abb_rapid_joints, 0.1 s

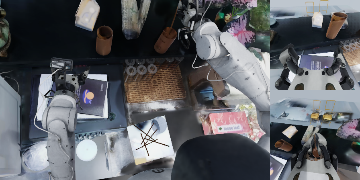R joints 30 -52 -12 -78 12 29 22, 709 -182 492, 95 17 -27, 18 -98 1, 3. L joints 72 -84 -92 -116 76 -5 -52, 561 236 295, 95 -16 -27, -16 -99 2, 120. Camera 163 188 1072, 33 -23 -92, -13 -97 20
T_ROB_R: MoveAbsJ [29.7,-52.4,-12.5,-77.9,12.4,29.0,21.9], vmax, fine, tool0;
T_ROB_R: g_MoveTo 3.4;
T_ROB_L: MoveAbsJ [71.8,-83.8,-92.1,-116.5,75.8,-5.5,-52.5], vmax, fine, tool0;
T_ROB_L: g_MoveTo 120.2;

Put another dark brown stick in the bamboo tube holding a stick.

T_ROB_R: MoveAbsJ [29.4,-52.4,-12.5,-77.9,12.4,29.0,21.8], vmax, fine, tool0;
T_ROB_R: g_MoveTo 0.0;
